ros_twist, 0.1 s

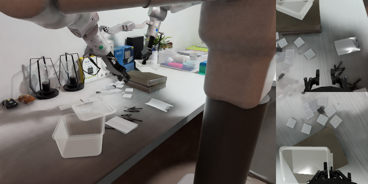R 489 -142 105, 2 38 -92, 86 -48 -18, 3. L 364 123 116, -2 -57 -82, -100 5 -1, 27. Camera -161 605 361, 62 -68 -39, -73 -68 0

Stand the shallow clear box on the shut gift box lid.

right_twist: {linear: {x: -0.001, y: -0.003, z: -0.015}, angular: {x: 0.00, y: 0.00, z: 0.00}}
right_gripper: {position: 0.000}
left_twist: {linear: {x: 0.000, y: 0.000, z: 0.000}, angular: {x: 0.00, y: 0.00, z: 0.00}}
left_gripper: {position: 0.028}
